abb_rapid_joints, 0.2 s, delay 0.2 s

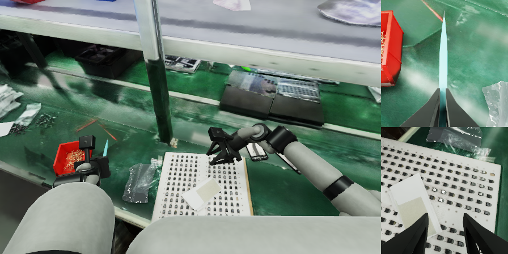R joints -4 33 -26 -111 -15 12 -76, 440 -1 132, -14 73 -67, 98 20 1, 38. L joints 32 20 30 -130 17 52 -13, 440 393 103, 73 12 -67, 17 -99 1, 6. Torso joints 680. Base. Camera 63 60 683, 69 2 -72, 1 -100 -1
T_ROB_R: MoveAbsJ [-3.8,33.0,-25.6,-110.8,-14.6,11.6,-75.9], vmax, fine, tool0;
T_ROB_R: g_MoveTo 38.5;
T_ROB_L: MoveAbsJ [32.1,19.5,30.3,-130.3,16.6,51.6,-13.2], vmax, fine, tool0;
T_ROB_L: g_MoveTo 5.9;
Set_torso [680.0];
Set_base [0.0,0.0,0.0];

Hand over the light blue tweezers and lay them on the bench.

T_ROB_R: g_MoveTo 38.1;
T_ROB_L: MoveAbsJ [32.2,19.8,30.6,-130.6,16.6,51.7,-13.2], vmax, fine, tool0;
T_ROB_L: g_MoveTo 0.8;
